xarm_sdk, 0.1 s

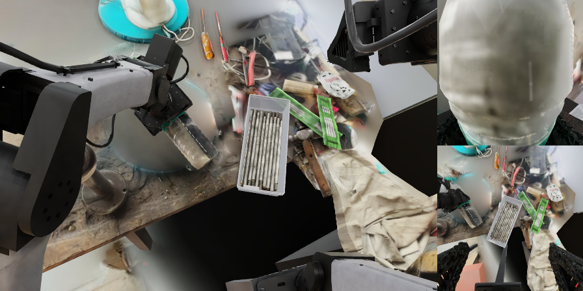R 274 -280 436, 50 -2 -87, -3 -100 1, 94. L 435 -40 89, 28 -22 -93, 41 -85 33, 68. Camera 62 2 680, 41 -21 -89, -23 -96 12
right.set_servo_cartesian([273.7, -280.1, 436.3, 179.2, -29.8, -1.2])
right.set_gripper_position(850)
left.set_servo_cartesian([434.7, -40.0, 89.2, 160.7, -8.3, 28.8])
left.set_gripper_position(619)

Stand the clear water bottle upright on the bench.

right.set_servo_cartesian([275.3, -277.8, 435.2, 180.3, -29.5, -2.6])
right.set_gripper_position(680)
left.set_servo_cartesian([438.4, -52.5, 141.8, 154.2, -21.8, 21.5])
left.set_gripper_position(251)
